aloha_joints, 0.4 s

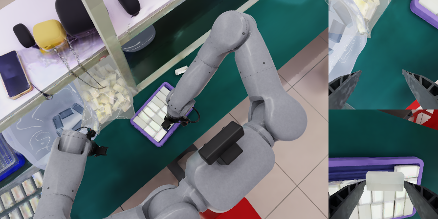R joints 14 -72 -52 -119 -12 0 30, 238 -17 76, -3 21 -98, -17 96 21, 68. L joints -33 -29 64 -103 -66 49 -26, 348 333 132, 0 0 -100, -77 -63 0, 82. Camera 120 124 1089, 18 -15 -97, -64 -77 0
[-0.570, -0.500, 1.122, -1.805, -1.155, 0.847, -0.456, 0.99, 0.236, -1.257, -0.900, -2.071, -0.213, 0.002, 0.529, 0.82]

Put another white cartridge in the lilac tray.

[-0.570, -0.500, 1.122, -1.805, -1.155, 0.847, -0.456, 1.00, 0.209, -1.274, -0.911, -2.059, -0.230, 0.027, 0.524, 0.69]
